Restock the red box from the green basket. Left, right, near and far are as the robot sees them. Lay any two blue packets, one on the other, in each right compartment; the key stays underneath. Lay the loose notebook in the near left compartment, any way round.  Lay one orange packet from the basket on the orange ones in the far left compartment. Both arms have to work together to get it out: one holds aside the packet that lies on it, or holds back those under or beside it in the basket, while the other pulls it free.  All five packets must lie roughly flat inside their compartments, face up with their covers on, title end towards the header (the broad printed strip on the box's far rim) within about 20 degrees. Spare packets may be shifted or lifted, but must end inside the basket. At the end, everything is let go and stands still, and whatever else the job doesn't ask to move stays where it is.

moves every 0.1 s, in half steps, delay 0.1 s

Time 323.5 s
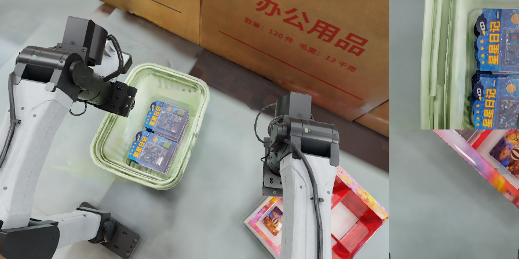C571 R552650270516599499494500400082 L456641314505596528595504468081

R447466505510470501500 L474478499508510493500
R436462510510466501500 L471480498508510493500
R434456514513462502500 L471482498507512491500
R445456514514468501500 L477484497507510491500
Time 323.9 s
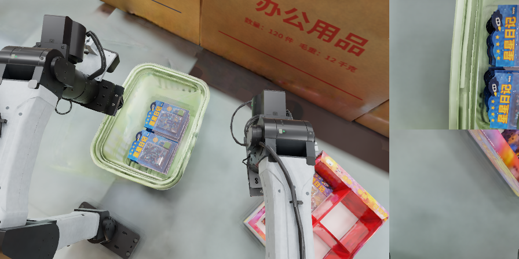C571 R543648272517599501509500400082 L449641314506596528595504468081

R437456516515464503500 L476484498508510493500
R435454515514462501500 L476486498508510493500
R446456515515468503500 L482486497506510494500
R438456518515466503500 L477488497506508494500
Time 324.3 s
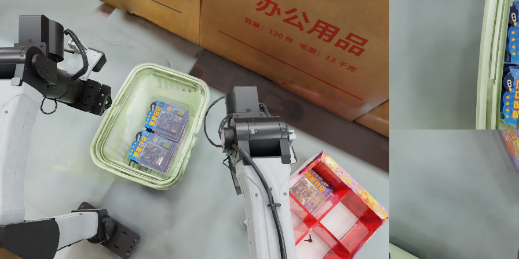C571 R533645274516598507527503404082 L442640315507596528595503469081

R436460517513462502500 L478490499506510494500
R447464517513470502500 L484490500506508494500
R435468520510464501500 L482492501506508494500
R433474521507462500500 L483494503505510492500
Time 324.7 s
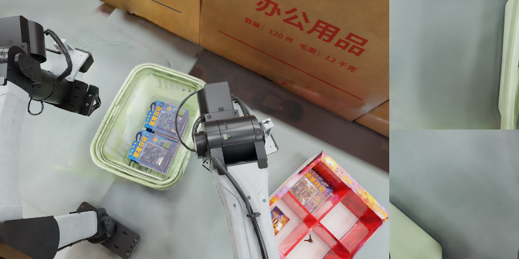C571 R522639277514598515544508410082 L436640314507596529595503469081

R447480520507468500500 L486494504503508494500
R438480520507464500500 L486496504503508494500
R434478523507462500500 L487498505503508494500
R444480524508468502500 L490498506503508494500
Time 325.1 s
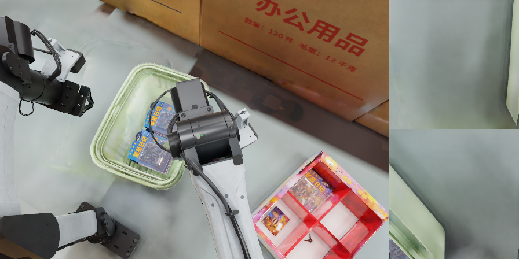C571 R512637280511598518558508419082 L431641314507595529595502469081

R437482523508464502500 L487498505503508494500
R437484523508462502500 L488496507503508494500
R423486531510460501500 L483496507503508494500
R416492531508456502500 L483498507503508494500
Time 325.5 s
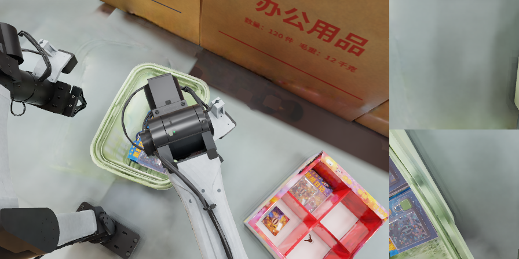C571 R504636282509597522570509429082 L427641314507596529595502470081

R419500532508460502500 L488498507503508494500
R426506532506462503500 L490498506503506494500
R432516533506466506500 L492496507505506492500
R433522532506466506500 L492496507505504492500
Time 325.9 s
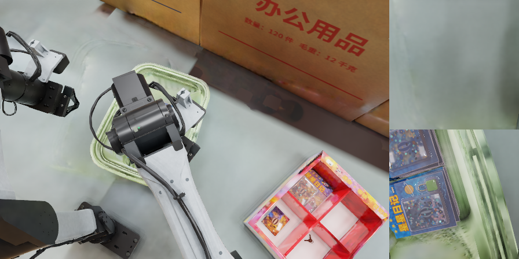C571 R490638287506597524583508445082 L422642314507596528595502470081

R437526530506470506500 L500496507505506492500
R442526532507474508500 L507494508503506494500
R454514527508480509500 L512494509503506494500
R461512525508482509500 L512494509505506492500
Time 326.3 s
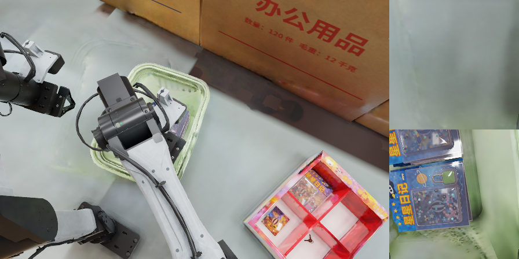C571 R484644289504597522589507455082 L420642314507596528596501471081

R467512522508484509500 L514496508505506492500
R467516519507486508500 L513496506503506494500
R468520517504486507500 L510496506504504495500
R471516517504488507500 L508496505
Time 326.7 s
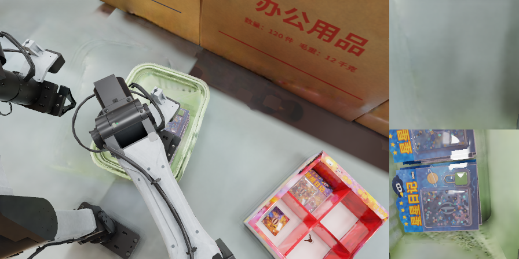C571 R481646290502597524591508459082 L421642314509595529595500469081

R472516516504488507500 L505498504
R476514514503490505500
R478516510501490506500
R477516509501492506500
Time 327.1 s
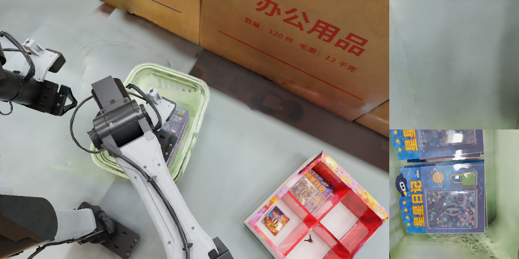C571 R479649291502597523592507462082 L422641315511595530595499469081

R482512508501492506500
R482508508503494505500
R485506509503494505500
R485504509503494505500
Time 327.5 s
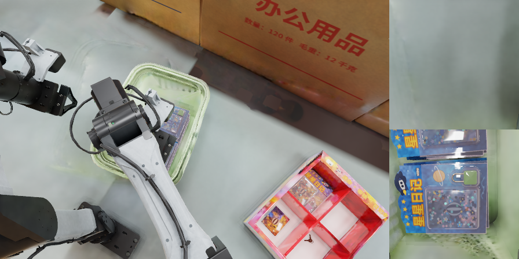C571 R479650291502597523592507462082 L422641315511595530595499469081

R487504510503494505500
R487504510503494505500
R489504509503496505500
R491502505
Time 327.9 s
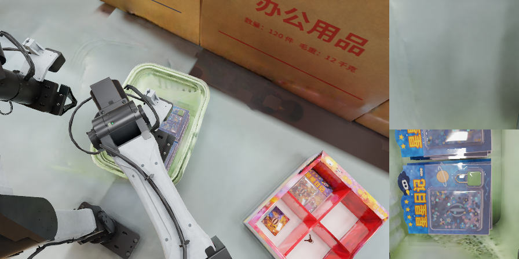C571 R478650292500597523593508464082 L422641315511595530595499469081

R495498503
R497496502
R500496500
R500496500
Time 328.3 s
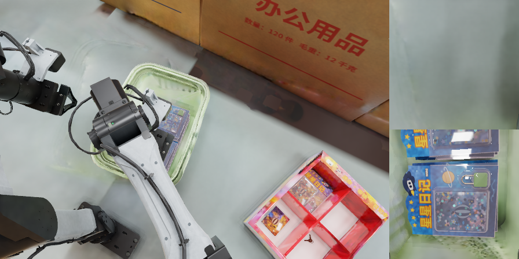C571 R477651292499597524593510465082 L422641315511595530595499469081

R500496500
R502496499
R502496499
R502496499
R502496499
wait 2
R498512501
R495530503498502501500
R498548497492502498500
R499554491487502494500
R497556495487502494500
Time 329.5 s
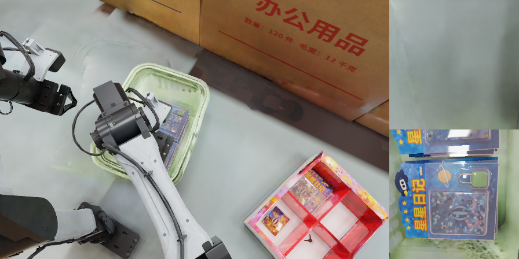C571 R477655291500598521593507464083 L422641315511595530595499469082

R494566497484502493500
R493570500487502494500
R492568502491502496500
R494560501495504499500
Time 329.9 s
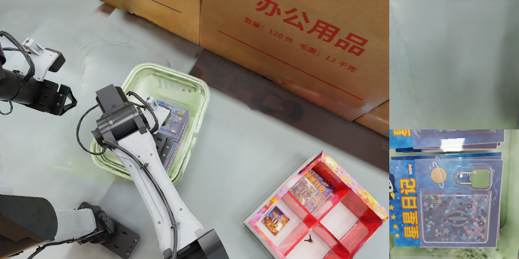C571 R477663291503599516593503465083 L422641315511595530595499469082

R493554504
R494552501
R494550501
R496538500
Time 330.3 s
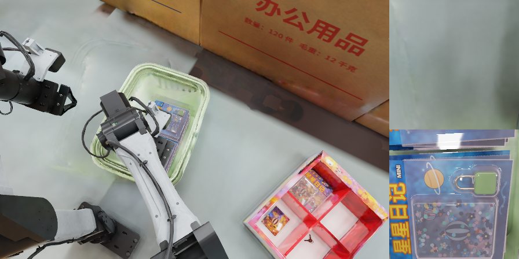C571 R476670291504599514593501464083 L422641315511595530595499469082

R494530501
R496526500500502500500
R497524499
R499522498
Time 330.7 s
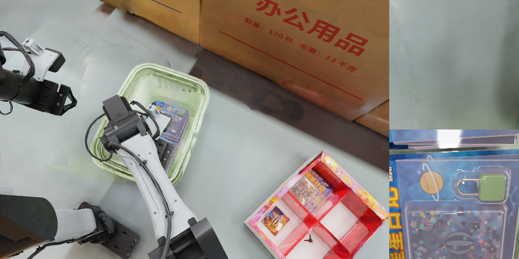C571 R476674291504599514593501464083 L422641315511595530595499469082

R501526497
R501526495
R502524492496502498500
R503520494
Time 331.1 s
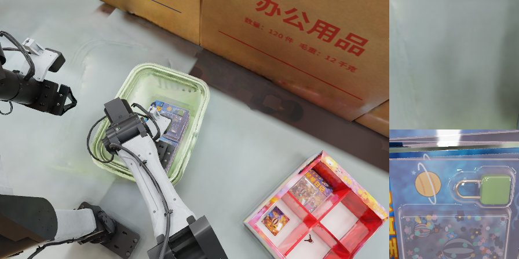C571 R476676291504599513593501464083 L422641315511595530595499469082

R503518494
R503514494
R501506497
R501506497
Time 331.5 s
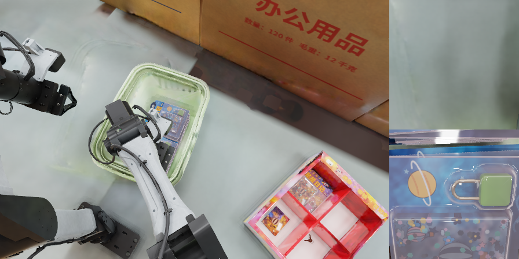C571 R476678290505599513593500464083 L422641315511595530595499469082

R501504497
R501506497
R501504497
R501504497
hold
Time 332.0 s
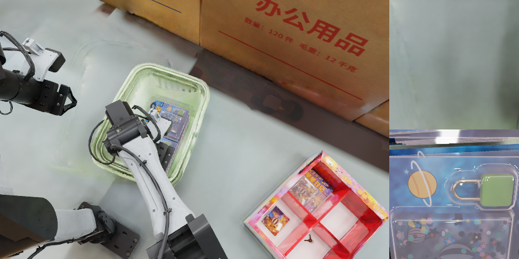C571 R476678290505599513593500464083 L422641315511595530595499469082

hold
hold
hold
R500500500497500499473
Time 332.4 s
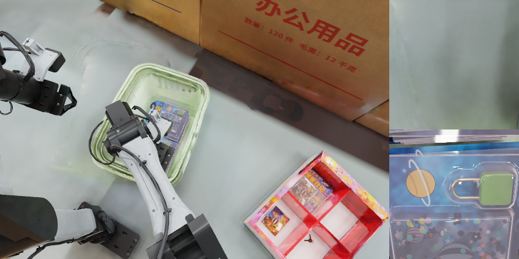C571 R476678290505599512593500464083 L422641315511595530595499469082

R502500499497500499473
R500500500500500500486
R499500503500500500489
R499500503500500500489
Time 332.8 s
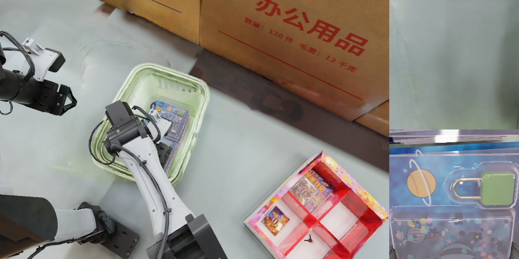C571 R476678290505599512593500464067 L422641315511595530595499469082

R499500503500500500490
hold
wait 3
R507480491496502498490
R513460483492504495490
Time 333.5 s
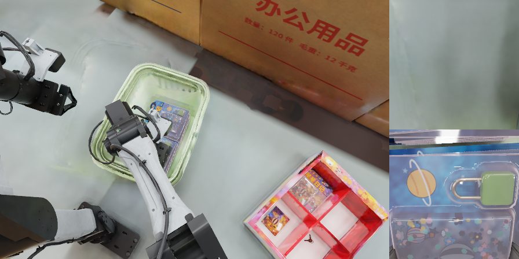C571 R476678290505599512593500464067 L422641315511595530595499469082

R514432485495508496490
R513416487501512497490
R513408487505518497490
R518406487508520498490
